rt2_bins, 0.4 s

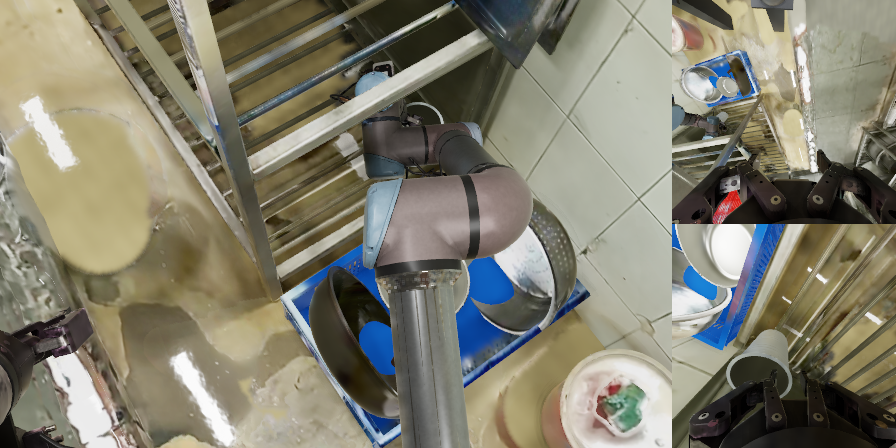R 853 -340 304, 27 -31 -91, 68 73 -5, 40. L 381 284 984, 49 2 -87, -3 100 0, 87. Camera 142 26 1682, 34 -11 -93, -30 -95 0

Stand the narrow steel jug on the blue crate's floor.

0 129 126 121 128 128 128 138 128 128 128 128 128 128 1
